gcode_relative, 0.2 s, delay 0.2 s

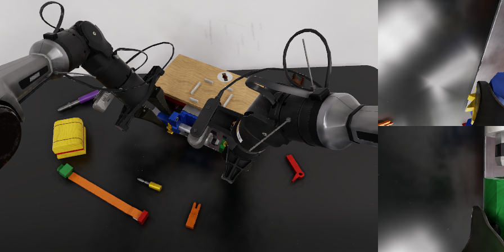R 350 -61 64, 36 7 -93, 82 -50 28, 28. L 436 86 68, -5 -55 -83, 82 -49 27, 21. Camera 14 19 567, 62 2 -78, -1 -100 -3

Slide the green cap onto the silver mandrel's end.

T1 G91 G1 X0.1 Y0.5 Z-0.2 A0.0 B0.0 C0.0 S0.0
T2 G91 G1 X0.0 Y0.0 Z-0.6 A0.0 B0.0 C0.0 S0.0
